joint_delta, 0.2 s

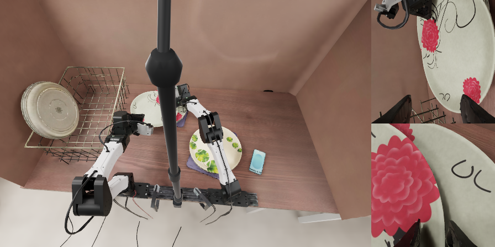R joints 27 152 127 -19 -10 -2, 588 86 47, 55 48 -68, 57 -82 -11, 21. L joints 2 58 32 -6 16 99, 332 223 181, 83 -23 -51, -49 12 -86, 44. Camera -180 -30 964, 54 2 -84, 8 -100 2

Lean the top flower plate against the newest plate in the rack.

R497488500462485497521 L489584414642499495499
